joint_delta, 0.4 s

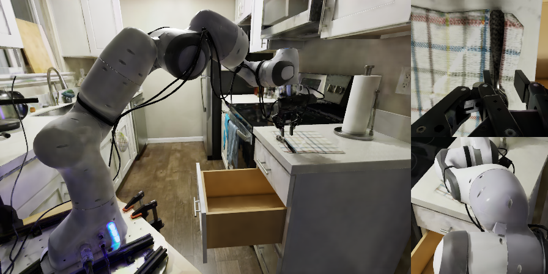R joints -36 40 23 -75 -19 119 -53, 716 -271 66, 10 -9 -99, -66 74 -13, 32. Camera -139 -565 362, 69 63 -35, 67 -74 -2

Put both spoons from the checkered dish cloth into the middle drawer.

R517544491526489518503494
